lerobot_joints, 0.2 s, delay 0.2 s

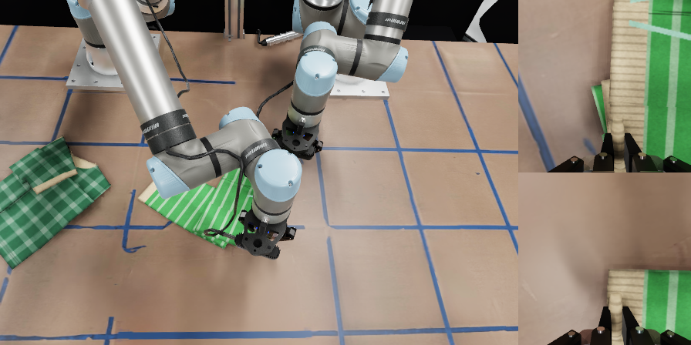R joints 118 -47 78 -122 -90 49, 582 81 19, 0 1 -100, -36 -93 -1, 11. L joints -102 -96 -134 -40 90 6, 362 163 35, 0 0 -100, -31 -95 0, 12. Camera 860 6 810, -50 7 -86, 3 100 7
{"right_j1.pos": 117.6, "right_j2.pos": -46.9, "right_j3.pos": 78.1, "right_j4.pos": -121.9, "right_j5.pos": -90.4, "right_j6.pos": 48.8, "right_grip.pos": 13, "left_j1.pos": -101.9, "left_j2.pos": -96.3, "left_j3.pos": -133.7, "left_j4.pos": -40.0, "left_j5.pos": 90.2, "left_j6.pos": 6.1, "left_grip.pos": 13}

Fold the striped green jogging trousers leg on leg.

{"right_j1.pos": 117.6, "right_j2.pos": -48.5, "right_j3.pos": 77.2, "right_j4.pos": -119.4, "right_j5.pos": -90.4, "right_j6.pos": 48.8, "right_grip.pos": 0, "left_j1.pos": -101.9, "left_j2.pos": -93.0, "left_j3.pos": -132.2, "left_j4.pos": -44.6, "left_j5.pos": 90.2, "left_j6.pos": 6.1, "left_grip.pos": 0}
